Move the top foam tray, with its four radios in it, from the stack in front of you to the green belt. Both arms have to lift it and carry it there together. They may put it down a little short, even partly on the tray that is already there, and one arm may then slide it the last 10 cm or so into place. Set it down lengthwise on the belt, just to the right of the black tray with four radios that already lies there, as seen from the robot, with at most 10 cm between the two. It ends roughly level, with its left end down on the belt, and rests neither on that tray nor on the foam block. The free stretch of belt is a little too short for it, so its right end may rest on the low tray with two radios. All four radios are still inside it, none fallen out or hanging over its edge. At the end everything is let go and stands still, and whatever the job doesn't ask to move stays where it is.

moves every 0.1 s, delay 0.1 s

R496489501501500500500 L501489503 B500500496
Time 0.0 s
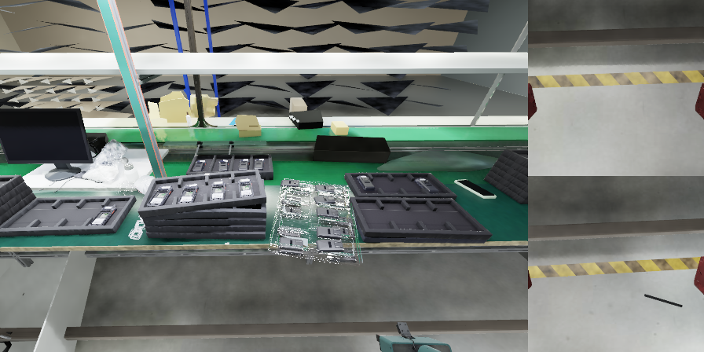C534 R607706321503586551600498497086e612635210 L402713303500585552600501499086e397634193 E500534

R491479501502499499500 L501477506
R487470502504500499494e512497496 L501469508501501500494
R484464502505500499494e517496497 L501463510501501500494
R481456503505498499492 L502455513501500500492
R475450504506499499493 L503448516501501500494
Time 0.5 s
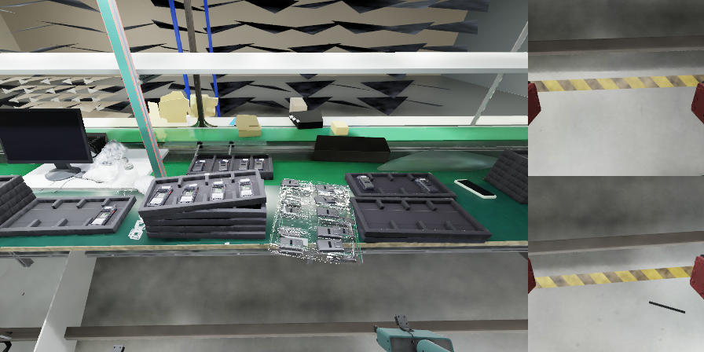C534 R600687323503582558600499496078e613635210 L403696307499585553600501499078e396634196 E500535

R471449506507500499491 L503446518501501500492
R468449506507500500493e494501511 L503445520501501499493
R466450506506500500492e493501516 L504446522501501499492
R466452507506499499493 L504446524501501500494
R462454508507499499491 L505447526502501500492
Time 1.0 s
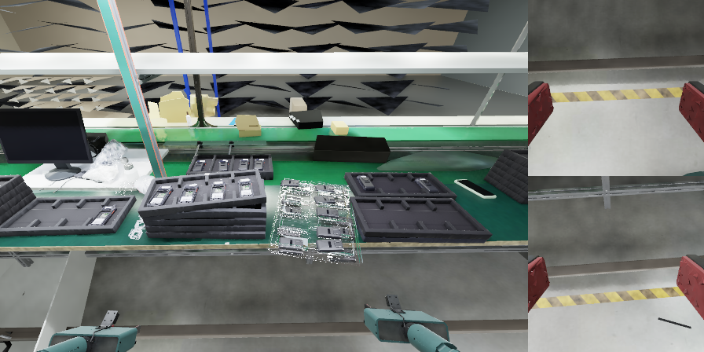C534 R582660326503574567600500495065e605635215 L405667317501584554600501498067e395636213 E500535

R460455509507499499493 L505447528502501500493
R457457509506500499493 L505449530501501500492
R456458510506500499494 L506450533502501500494
R453460510506499500493 L507451536502501500492
R452463511505500500494 L507453538501500500494
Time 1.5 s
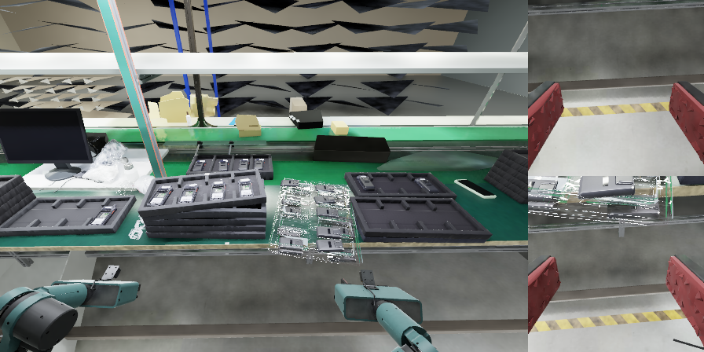C534 R559636331503565576600501495053e588633227 L408641334502583555600501496053e396632241 E500535

R451466511505500499493 L506455540502500499493
R450468511506499499494 L506458540502501499494
R455474510505500499494 L506466536501501500494
R461479508504500499500 L505471533502501500495
R469484507503499499500 L504477527
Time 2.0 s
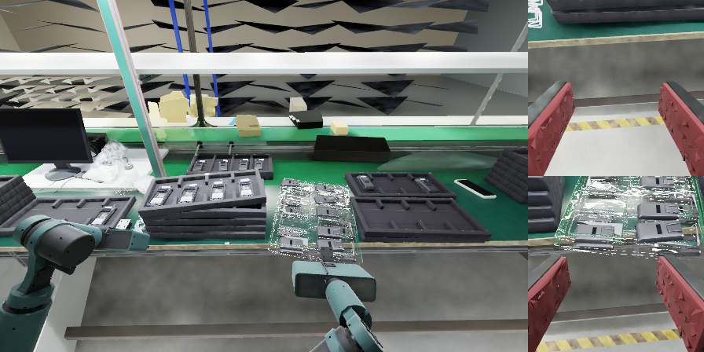C534 R534621337504558581600502494044e572627237 L412623354503582557600500495043e399621265 E500535

R474488506503499499500 L503482522
R486494503 L501489511
R497498501 L500496502
hold
L499498499
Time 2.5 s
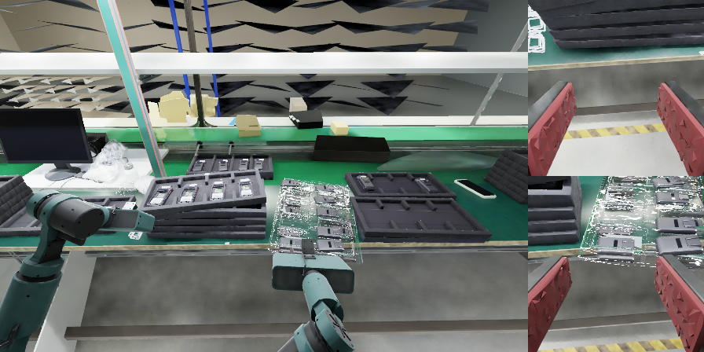C534 R527617339503556583600502495043e567624241 L413618360503582557600500495043e400616273 E500535

L499498499
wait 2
B505499502
B510498504
B514497505
B517496506
B518496506
B518496506
B518496507
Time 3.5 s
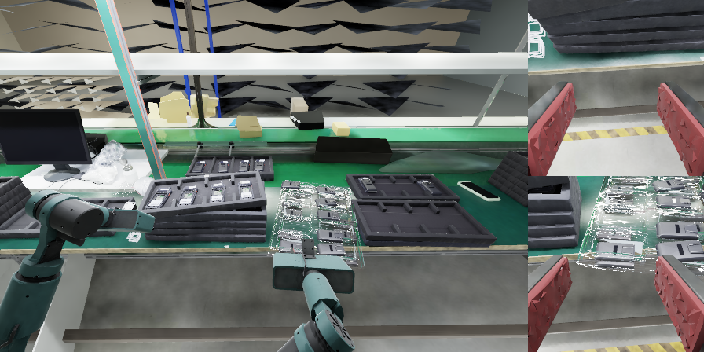C534 R527617339503556583600502495043e567624240 L413618360503582557600500495043e400616272 E500535

B518496507
B518496506
B518496506
B518496507
B518496507
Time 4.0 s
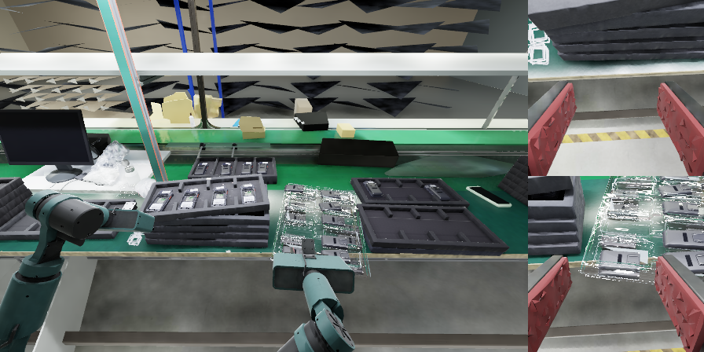C534 R527617339503556583600502495043e567624240 L413618360503582557600500495043e400616272 E500535

B518496507
B518495506
B518495506
B518495506
B518496507
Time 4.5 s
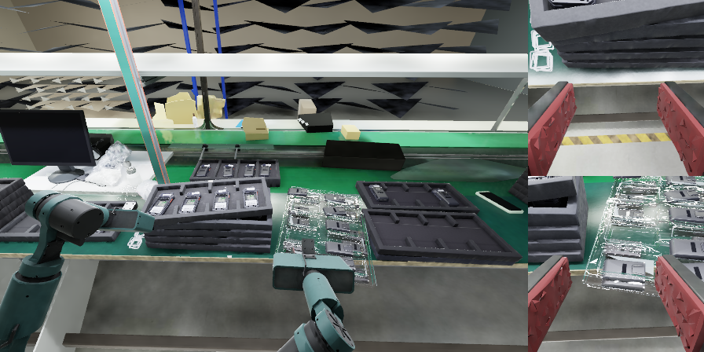C534 R527617339503556583600502495043e566624240 L413618360503582557600500495043e400616272 E500535

B518496507
B518496507
B518496507
B518496506
B518496506
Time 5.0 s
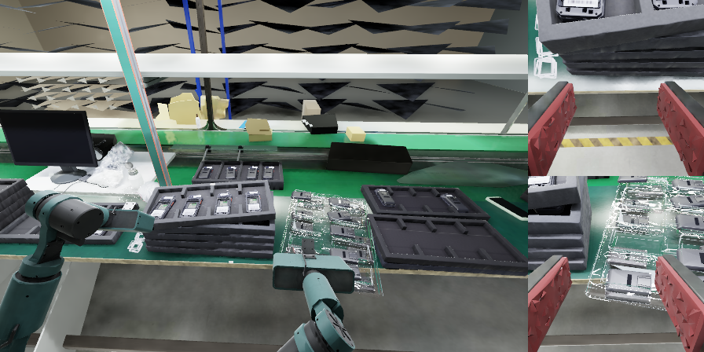C534 R527617339503556583600502495043e567624240 L413618360503582557600500495043e400616272 E500535

B518496506
B518496507
B518496507
B518496507
B518495507
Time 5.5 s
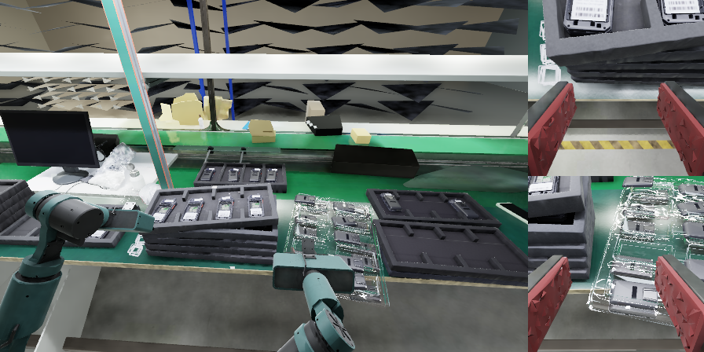C534 R527617339503556583600502495043e567624240 L413618360503582557600500495043e400616272 E500535

B518495506
B518495506
B518496506
B518496507
B518496507
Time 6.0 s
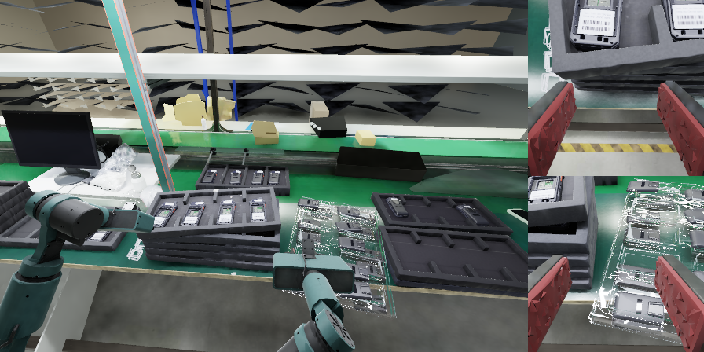C534 R527617339503556583600502495043e567624240 L413618360503582557600500495043e400616272 E500535

B518496507
B518496507
B518496506
B518496506
B518496506
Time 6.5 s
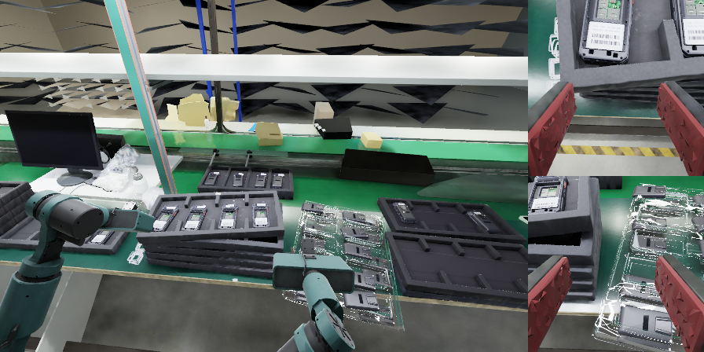C534 R527617339503556583600502495043e567624240 L413618360503582557600500495043e400616272 E500535

B518496507
B518495507
B518495507
B518495507
B518496506
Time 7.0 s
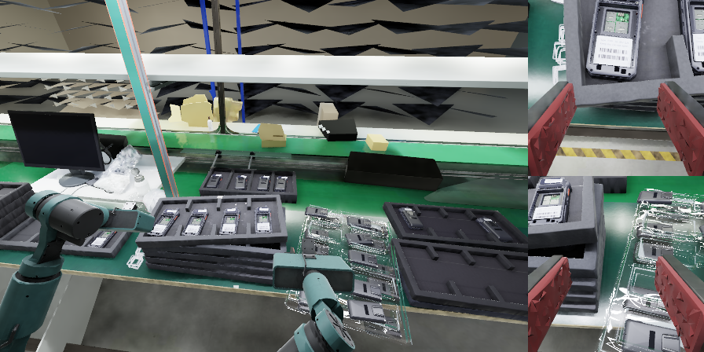C534 R527617339503556583600502495043e567624240 L413618360503582557600500495043e400616272 E500535

B518496506
B518496506
B518496507
B518496507
B518496507
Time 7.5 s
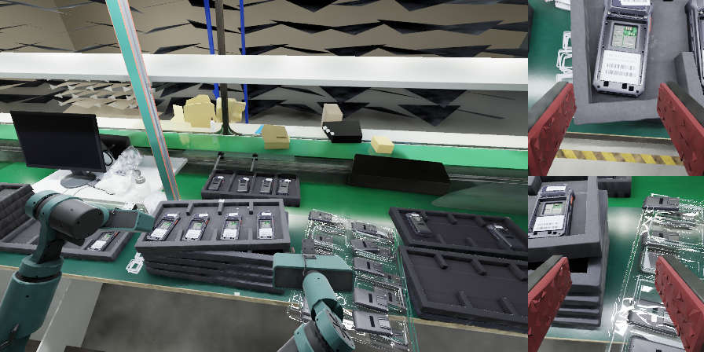C534 R527617339503556583600502495043e567624240 L413618360503582557600500495043e400616272 E500535

B518496506
B518495506
B518495506
B518495507
B518496507
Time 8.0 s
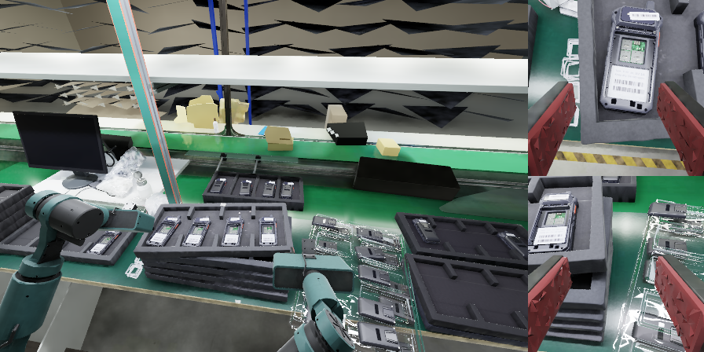C534 R527617339503556583600502495043e566624240 L413618360503582557600500495043e400616272 E500535

B518496507
B518496507
B518496506
B518496506
B518496506
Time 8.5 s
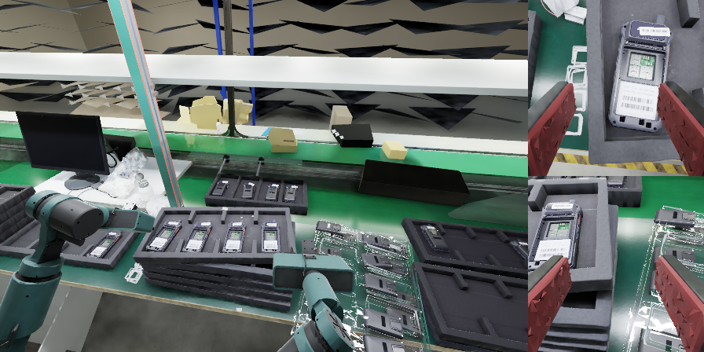C534 R527617339503556583600502495043e567624240 L413618360503582557600500495043e400616272 E500535

B518496507
B518495507
B518495507
B518495507
B518496506
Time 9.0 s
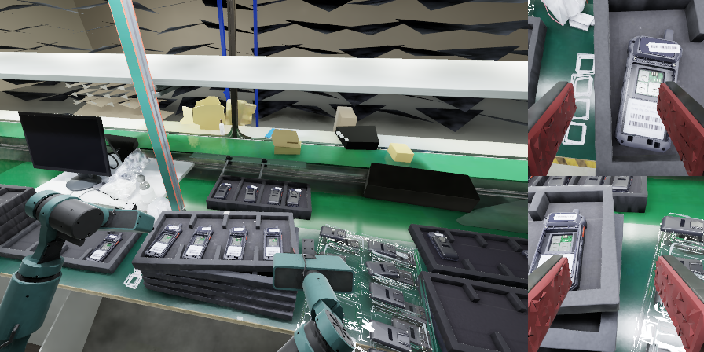C534 R527617339503556583600502495043e567624240 L413618360503582557600500495043e400616272 E500535

B518496506
B518496507
B518496507
B518496507
B518496506
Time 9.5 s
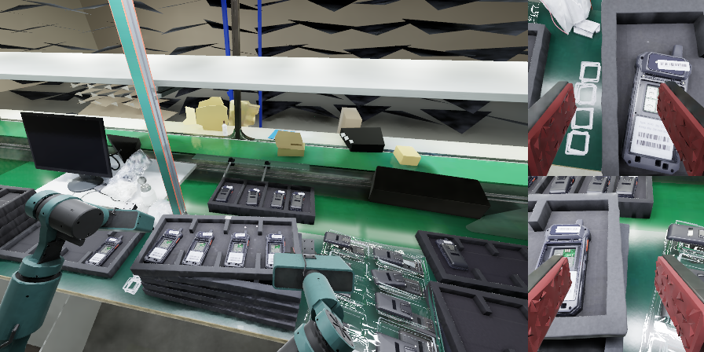C534 R527617339503556583600502495043e567624240 L413618360503582557600500495043e400616272 E500535

B518496506
B513497505
B508498503
hold
hold
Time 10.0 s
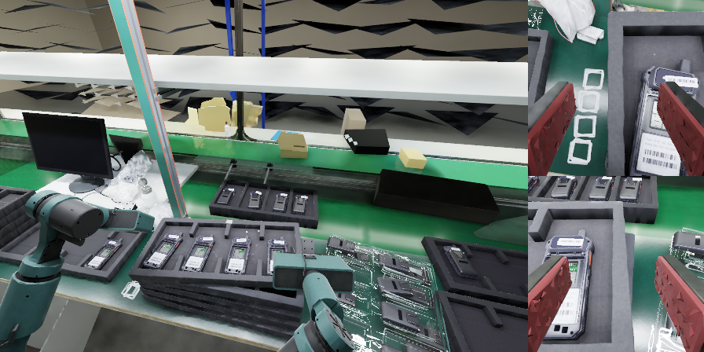C534 R527617339503556583600502495043e567624240 L413618360503582557600500495043e400616272 E500535

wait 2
R501508503500501500495 L500507502500500500493
R502515506500501500495 L500515503500500500493
R503519508500500500494 L500519503500500501492
R503521509500500500495 L500521503500499501494
R504523508500500500495 L500522502500499500493
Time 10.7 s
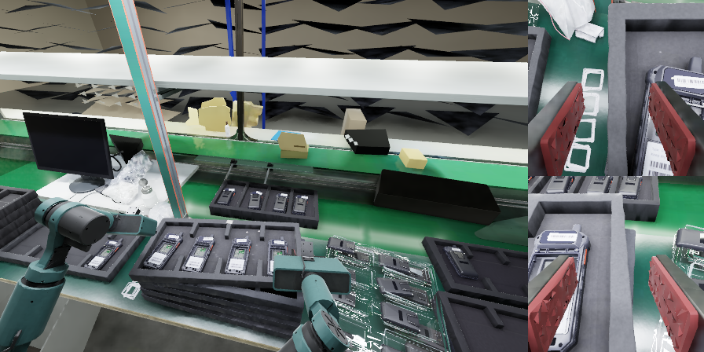C534 R528625342504556583600501495036e570626240 L413625361502582558600500495033e400618269 E500535

R503524507 L500523502499500500495
R502521504 L500520501
R501518501 L499517500
R500516500 L499514499
R500514500 L500513499
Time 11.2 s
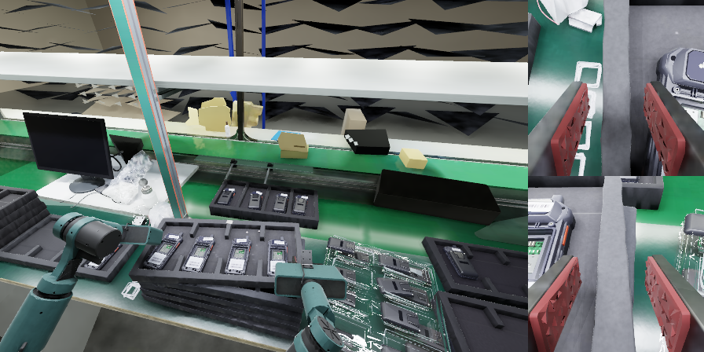C534 R529636344504556583600502494033e573628238 L413635362503582557600500495028e399622264 E500535

R500511500 L500510500
R501509500 L500509500
R501505500 L500505500
hold
hold
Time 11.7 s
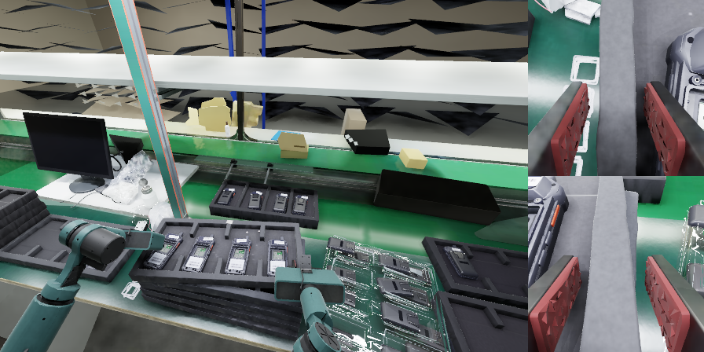C534 R529639344504555583600501495033e575628237 L413639362503582557600500495028e399623262 E500535

hold
R500500500499500500468 L500500500500500500472
R500500500500500500468 L500500500500500500472
R500500500500500500482 L500500500501500500485
R499500500500500500482 L500500500500500500484
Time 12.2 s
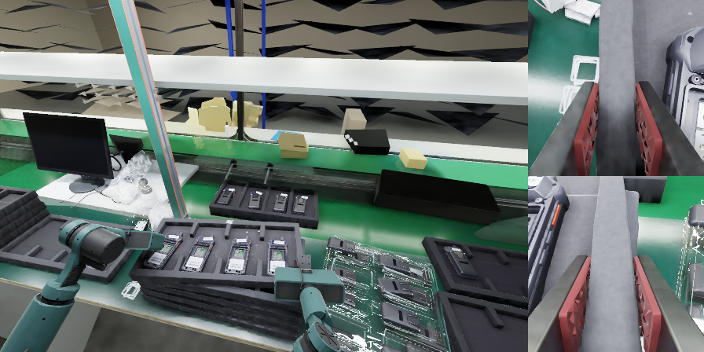C534 R529639344504556583600501495019e575628237 L413639362503582558600500495017e399623263 E500535

R499500500500500500482 L500500500500500500484
R500495500 L500494500
R500489500 L500489500
R500482500 L500484499
R500477501 L500477500
